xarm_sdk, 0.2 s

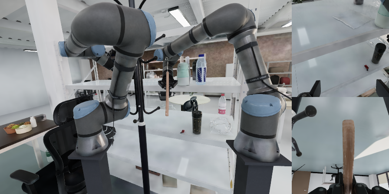R 286 -19 436, -82 3 -58, -3 -100 -1, 13. L 423 295 550, 58 -57 -59, -70 -71 0, 87. Camera -565 -1 588, 97 14 -21, 13 -99 -7
right.set_servo_cartesian([285.9, -18.8, 435.8, -179.0, 54.7, -1.1])
right.set_gripper_position(124)
left.set_servo_cartesian([423.0, 294.7, 549.6, -179.7, -54.1, -44.7])
left.set_gripper_position(845)

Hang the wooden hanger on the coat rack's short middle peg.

right.set_servo_cartesian([312.3, -9.3, 449.8, -177.7, 56.6, 0.6])
right.set_gripper_position(0)
left.set_servo_cartesian([423.0, 294.7, 549.7, -179.7, -54.1, -44.7])
left.set_gripper_position(849)
